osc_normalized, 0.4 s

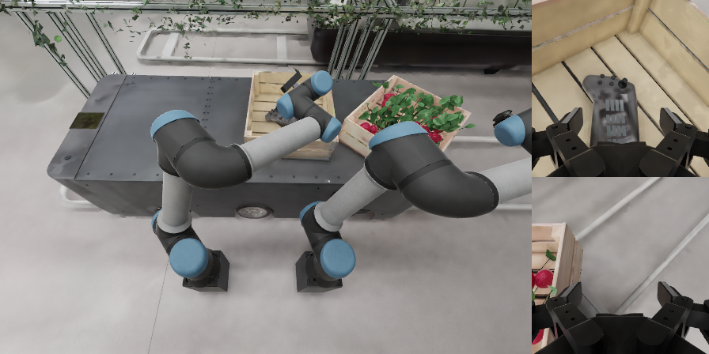R 405 -884 236, 39 -39 -84, -70 -71 1, 85. L 644 -100 129, 52 29 -80, 71 -67 22, 85. Camera -151 9 832, 51 -2 -86, 0 -100 2

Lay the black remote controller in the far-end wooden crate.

[0.000, 0.000, 0.000, 0.000, 0.000, 0.000, -0.99, 0.001, -0.001, 0.135, 0.000, 0.000, 0.000, -0.99]
